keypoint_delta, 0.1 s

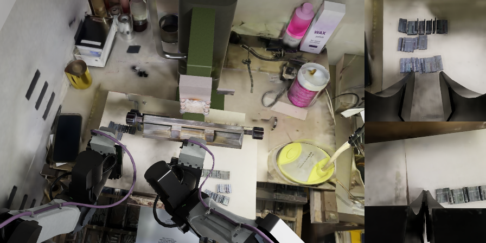R 33 869 277, 19 54 82, 97 1 -23, 0. L -177 881 318, 19 47 86, 98 -1 -21, 37. Camera 901, 2 90 43, 100 -2 0

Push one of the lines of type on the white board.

R504514495502504496502503496 L497504499497504501488502500
